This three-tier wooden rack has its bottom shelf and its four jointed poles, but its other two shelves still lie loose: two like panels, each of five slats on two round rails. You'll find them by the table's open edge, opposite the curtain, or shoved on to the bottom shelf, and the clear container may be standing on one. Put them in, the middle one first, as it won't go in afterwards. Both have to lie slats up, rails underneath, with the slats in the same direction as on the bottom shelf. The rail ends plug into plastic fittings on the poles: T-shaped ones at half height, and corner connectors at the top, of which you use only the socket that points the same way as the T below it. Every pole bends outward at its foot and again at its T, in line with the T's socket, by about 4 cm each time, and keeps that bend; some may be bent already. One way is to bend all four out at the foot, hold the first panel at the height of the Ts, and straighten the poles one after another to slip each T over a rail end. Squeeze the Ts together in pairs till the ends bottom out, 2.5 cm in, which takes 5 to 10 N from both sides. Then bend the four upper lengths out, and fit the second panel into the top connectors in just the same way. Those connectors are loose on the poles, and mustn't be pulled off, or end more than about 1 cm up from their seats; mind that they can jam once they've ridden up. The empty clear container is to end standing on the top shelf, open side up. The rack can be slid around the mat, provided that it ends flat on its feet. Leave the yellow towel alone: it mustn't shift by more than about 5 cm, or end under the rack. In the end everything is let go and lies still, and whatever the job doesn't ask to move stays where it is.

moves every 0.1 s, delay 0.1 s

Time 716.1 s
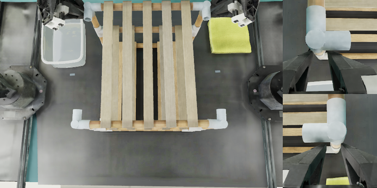C579 R546640335436577499501502600018 L456641336564577499499500400018

R518499467502502495500 L482501466501498505500
R511499466502501496500 L489502465501500504500
R507499463502499496500 L492503464501500504500
R506500461502499497500 L493504463501500504500
R505500458502499497500 L495503460502501504500
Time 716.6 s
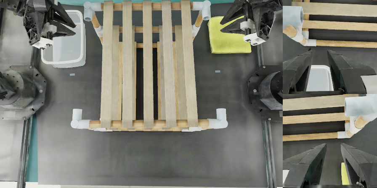C579 R552640321441581503506501600018 L451640321560580502503500400018

R503500472502498498500 L496503475502501503500
R502500472503497498500 L497504475502502502500
R503502469 L497505471
R502501462502497499500 L499504464501502502500
R502502461501496499500 L499504462501503502500
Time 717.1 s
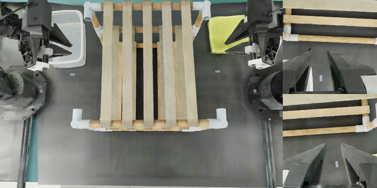C579 R554640306443582503506500600018 L449640306558581502502500400018

R503502461501497500500 L498505463501502502500
R502502466501497500500 L498504468
R502501466502496500500 L499504467502503500500
R502502466502496501500 L499505466501503500500
R502502469502495501500 L499505470502503500500
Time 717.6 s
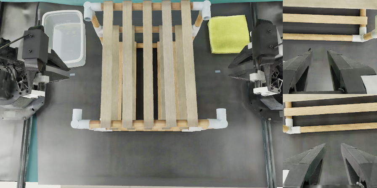C579 R556641289443582501504502600018 L448640289558581499501498400018

R501502469502495502500 L500505469502503499500
R501502468501497502500 L501505467502502499500
R501501469501496502500 L501506469503503499500
R499501467502496502500 L504506468504503499500
R496502466503497503500 L507505467504501498500
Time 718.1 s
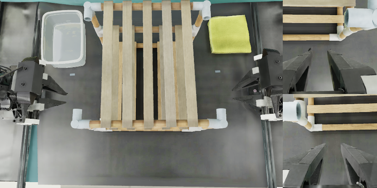C579 R557641275441581497502505600018 L448642274559580496499496400018

R496502469503497503500 L507503471503501497500
R492500469504498504500 L511498472503501495500
R487498469503500506500 L516497474503499495500
R488496476503498505500 L514496481503500495500
R483493482503498505500 L515496487503501496500
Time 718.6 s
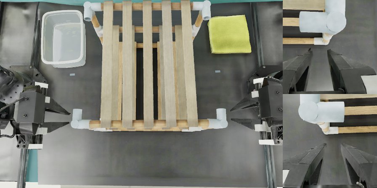C579 R555644262439579498501503600018 L450643261562579498499498400018

R477491487502500505500 L518495492502500496500
R481492490501500504500 L516495495502500496500
R482491494501499504500 L515494499502500496500
R481489498501500504500 L515494502502499497500
R484490500501500504500 L513494504502499497500
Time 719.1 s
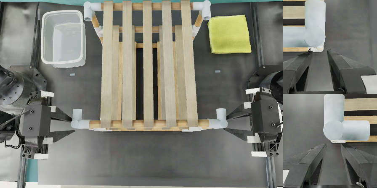C579 R548643258437578499501502600018 L455643258563578498499499400018

R487491501502499504500 L512494505502499497500
R488490501502499504500 L513493504502500496500
R487490502502500504500 L514492505502500496500
R486490502502500504500 L515491505502500496500
R487489502502499504500 L514491504502499496500
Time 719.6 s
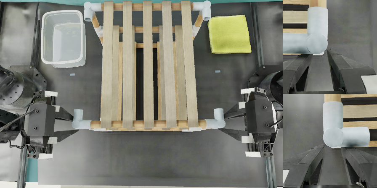C579 R546642258437577500502502600018 L457643259563578499499499400018

R486489503502500504500 L516491505502499495500
R484487503502500505500 L518489506502499494500
R484488503502500505500 L517490505502500495500
R485488504502500505500 L515490505502500495500
R488489503501500505500 L512492505502500496500
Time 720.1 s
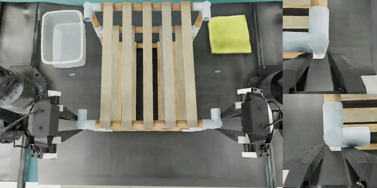C579 R544642258437577500502501600018 L459642259564577500500500400018

R490489503501500505500 L510492504502500496500
R490489503501500505500 L510492504502500496500
R491489503501500505500 L510492504502500496500
R491489503502500504500 L510492504502500496500
R491489503502500504500 L509492505502500496500
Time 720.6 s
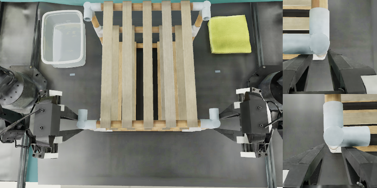C579 R543642258436577500502501600018 L459642259564577500500500400018

R492489503502500504500 L509492504502500496500
R492490503501500504500 L509492504502500496500
R494492503501500504500 L509492504502500496500
R494492503501500504500 L509492504502500496500
R494493503502499503500 L509492504502500496500
R499493502 L502493504501500497500
R504494501501499502500 L496495503
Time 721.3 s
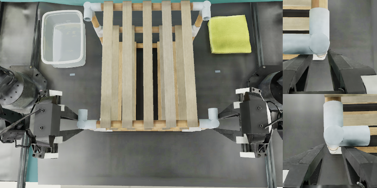C579 R543641258435576500502501600019 L459642259564577500500500400018

R515490500500499501500 L486499508499497500500
R525489499500499499500 L478503513497496502500
R529483498 L477510524495492505500
R527478497 L480513533493489506500
R518480498 L489510529495490504500
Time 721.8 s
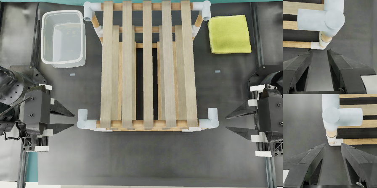C579 R552636259436577500502501600018 L451644265560580498508491401018

R511485498 L490510531496489504506
R508488498 L488513534495487505506
R506489498 L490512532497488504500
R504493498 L490513533496487504505
R501495498 L487515534495487505500
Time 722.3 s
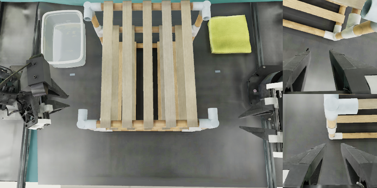C579 R555632259436577500501501600018 L446648277554584500526483405025

R500496498 L491513530497488504500
R500497498 L490514531497487504500
R500497498 L486516532496486505500
R500497498 L489513528497488504500
R500498498 L488514529497487504507
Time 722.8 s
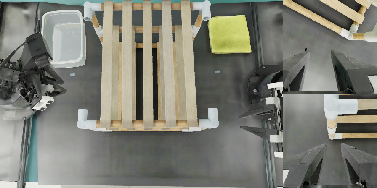C579 R555631259436577500501501600018 L441652289549587503547476415027

L485517531496485505507
L488514527497488505500
L487515528496486505500
L484517530495485505500
L487514525497487504500
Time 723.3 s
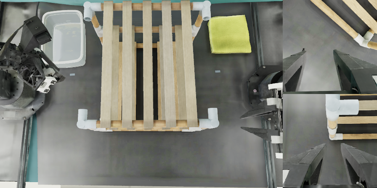C579 R556631259436576500501501600018 L436657300543590504563473428033

L485514526497486504507
L482517527496486505507
L485514523497488504500
L483515524496486504500
L481518526495485505500
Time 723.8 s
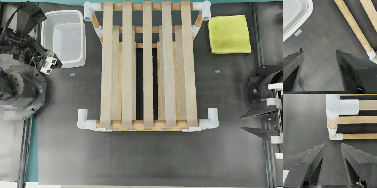C579 R555631258436576500501501600018 L430662309540592506577471443040

L484515523496487504500
L481516523495487504506
L478518525494486505506
L481516522495487504500
L480517522494486504500
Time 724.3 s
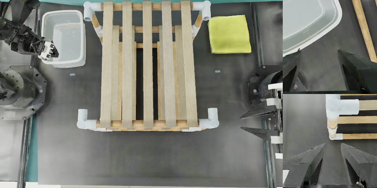C579 R555631258436577500501501600018 L423667320535593508589470465045

L477518523493486504500
L479515521494487503500
L477516521494487502500
L477517520494487502500
L477516519494487502500
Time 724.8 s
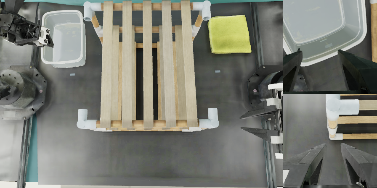C579 R555631258436577500501501600018 L416671327532594506593469482045

L480513516494489502500
L482512513495492502500
L484510513496493501500
L486507512497494501500
L489505510498495501500
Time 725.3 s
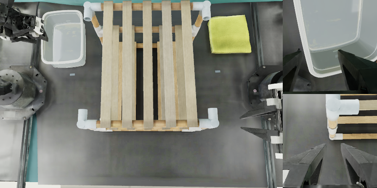C579 R555631258436577500501501600018 L409676334530595503595470500045

L491504508499496501500
L492504508499497501500
L491503508499497501500
L491503508499497501500
L491503508499496501500
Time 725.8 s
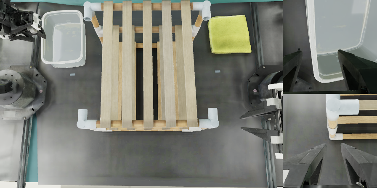C579 R555631258436577500501501600018 L406677336530595503595470505045

L493502506
L495501504
L497501503
L497501503
L497501503
L497501502
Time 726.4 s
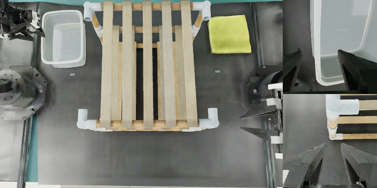C579 R555631258436577500501501600018 L405678337530595503595470509045

L497500502
L497500502
L499500501
hold
hold
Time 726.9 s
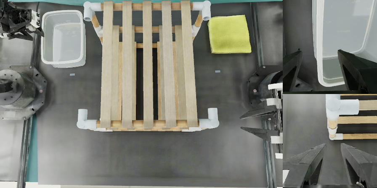C579 R555631258436576500501501600018 L404678338529596503595470508045

hold
L502504499
L503509500
L506517499
L508525497
L508525495
L507521495
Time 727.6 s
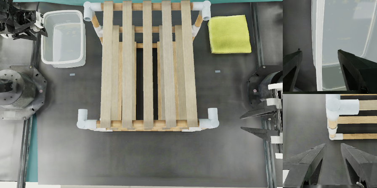C579 R555631258436576500501501600018 L406684340529595505595470509045

L505514494
L503509494
L502505493
L501504493
L501504493499501500460
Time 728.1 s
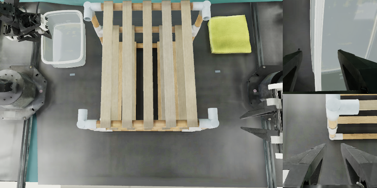C579 R555631258436577500501501600018 L407687340529595505595470509045

L501504494499501500460
L501503495499501500469
L501501497499501500489
hold
L500501498
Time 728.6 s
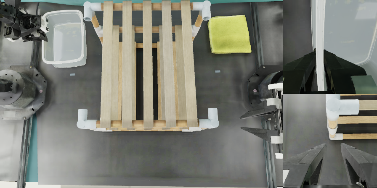C579 R555631258436577500501501600018 L407688338530595503595470508005

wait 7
L500497500
L500495500
L500488500
L500481502
L501476506
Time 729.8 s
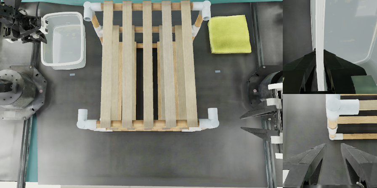C579 R555631258436576500501501600018 L407686336529596500595471508005

L501474507503499499497
L501479507503499499497
L501483507503499499497
L501488508502498499497
L501491508503498500497
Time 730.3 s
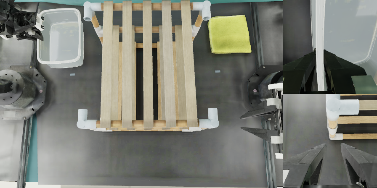C579 R555631258436577500501501600018 L407680336529596500595471507005

L500493507503498500497
L501494507503498499497
L501494507
L501494508502498499497
L501495506
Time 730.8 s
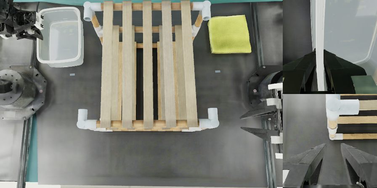C579 R555631258436577500501501600018 L407679337529596501595470507005

L500497504
L500499502
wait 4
L501491500
L502484498
L504466493
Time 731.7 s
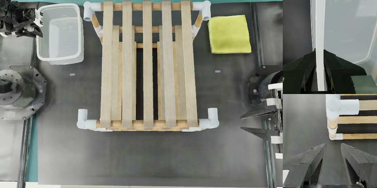C579 R555631258436576500501501600018 L408675338530595503595470509005

L507451489501501500497
L509440486502502500497
L509436484502502499497
L509435482
L509436481502502500497
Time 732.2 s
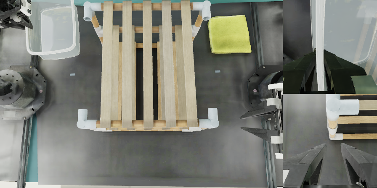C579 R555631258436576500501501600018 L411650333531595505594468511005

L510437480
L510438480502502500497
L513443481501503499497
L516447482501503499497
L523457483499504500497
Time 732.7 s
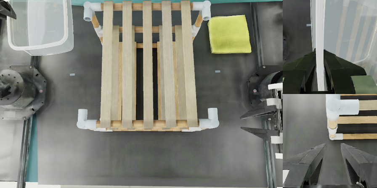C579 R555631258436576500501501600018 L416623325533594508594467510005

L529465484498505501497
L534476486497505502497
L537484488497505502497
L530491491498504502497
L531495491498504502497
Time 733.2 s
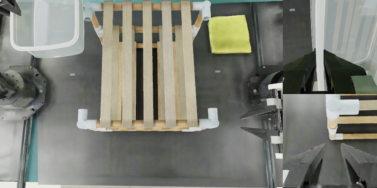C579 R555631258436576500501501600018 L430612319532595502594468506005

L535495491498503502497
L532497491499503502497
L533497490500504502497
L535497489500503502497
L531498490
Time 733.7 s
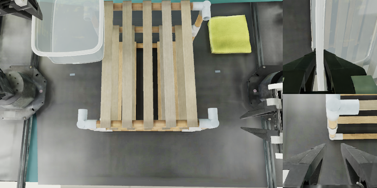C579 R555631258436576500501501600018 L442611315530595500595470505005

L532498488
L534497488501502500497
L532498488
L533498486
L535497485501502500497
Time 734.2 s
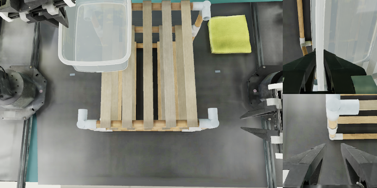C579 R555631258436576500501501600018 L459610310529596499596471503005

L534497485
L534497484
L535497483502502499497
L535497482502502499497
L521497488
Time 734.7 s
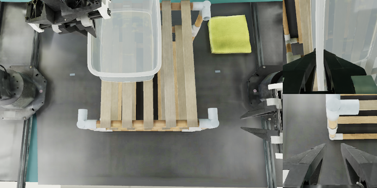C579 R555631258436576500501501600018 L475610303529596499596471501005

L517499490
L516500491
L517502489502501499497
L514501489
L509503492
